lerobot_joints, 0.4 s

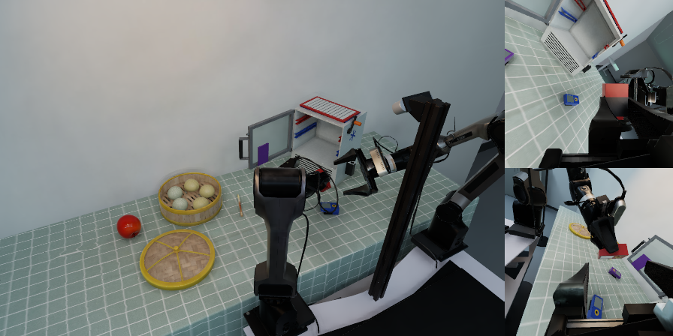R joints 18 74 -21 -69 -51 11, 209 -55 196, 34 90 -28, 87 -19 47, 97. L joints -31 82 -27 56 -46 -84, 235 12 188, 35 -89 -28, -50 -43 75, 34. Camera -441 580 841, 73 -37 -58, -45 -89 0
{"right_j1.pos": 18.1, "right_j2.pos": 74.3, "right_j3.pos": -20.6, "right_j4.pos": -69.1, "right_j5.pos": -50.9, "right_j6.pos": 11.2, "right_grip.pos": 99, "left_j1.pos": -31.4, "left_j2.pos": 81.8, "left_j3.pos": -27.4, "left_j4.pos": 55.9, "left_j5.pos": -46.2, "left_j6.pos": -84.1, "left_grip.pos": 35}

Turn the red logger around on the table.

{"right_j1.pos": 20.3, "right_j2.pos": 76.4, "right_j3.pos": -21.7, "right_j4.pos": -66.1, "right_j5.pos": -50.1, "right_j6.pos": 9.0, "right_grip.pos": 100, "left_j1.pos": -31.4, "left_j2.pos": 81.5, "left_j3.pos": -27.2, "left_j4.pos": 55.9, "left_j5.pos": -46.4, "left_j6.pos": -84.1, "left_grip.pos": 0}
